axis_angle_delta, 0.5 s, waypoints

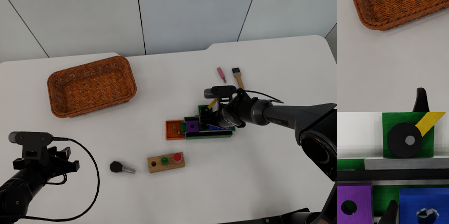R 336 -172 61, 17 -2 -99, -9 -100 0, 84. L 269 286 208, 60 -13 -79, -19 -98 1, 28. Camera 76 34 846, 38 -6 -92, -14 -99 0

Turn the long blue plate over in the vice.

right position: 0.0 0.0 -1.4; rotation: -0.51 0.85 0.11 0.8; gripper: 4.3
left position: 0.0 0.0 0.0; gripper: 3.0
